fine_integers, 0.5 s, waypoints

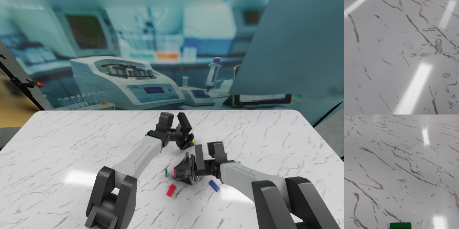R 411 -23 16, 2 98 -22, 100 -2 1, 40. L 576 -95 11, 27 -86 -43, -95 -30 -1, 46. Camera 182 -12 619, 69 1 -72, 1 -100 -1
41139,-2263,1605,-13844,-13602,-11195,3962,57628,-9539,1081,17962,-13259,11395,4625

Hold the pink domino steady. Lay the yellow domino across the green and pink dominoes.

41104,-2287,1506,-13858,-13606,-11191,754,57601,-9541,1109,18006,-13252,11269,540
